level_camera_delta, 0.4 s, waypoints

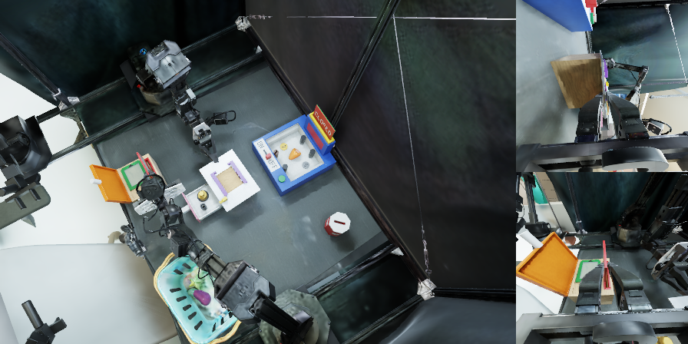R -330 1023 313, -50 22 84, 86 1 51, 5. L -135 1099 382, 57 0 -82, 0 -100 0, 4. Camera 1193, 0 95 30, 100 0 0

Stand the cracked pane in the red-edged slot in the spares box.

R504507500499501499495 L500500500500500500496
